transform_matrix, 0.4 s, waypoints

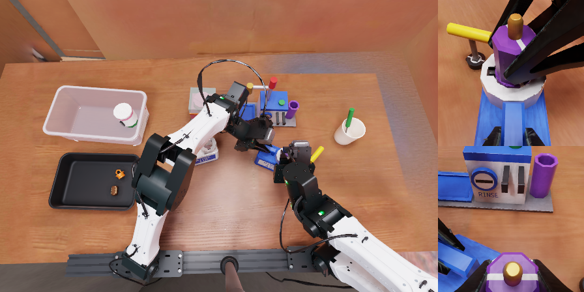R 293 -164 123, 86 -3 -52, -2 -100 2, 26. L 319 -111 106, -37 -78 -51, -90 43 0, 14. Camera 68 36 801, 35 0 -94, -3 -100 -1
right matrix: 0.516 -0.019 0.856 0.293 0.008 -1.000 -0.027 -0.164 0.856 0.021 -0.516 0.123; gripper: 0.026
left matrix: -0.224 -0.901 -0.373 0.319 -0.456 0.435 -0.777 -0.111 0.861 -0.004 -0.508 0.106; gripper: 0.014

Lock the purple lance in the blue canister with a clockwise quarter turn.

right matrix: 0.424 -0.424 0.800 0.297 -0.214 -0.906 -0.366 -0.166 0.880 -0.016 -0.475 0.131; gripper: 0.000
left matrix: -0.223 -0.901 -0.372 0.319 -0.458 0.433 -0.776 -0.111 0.861 -0.002 -0.509 0.106; gripper: 0.000
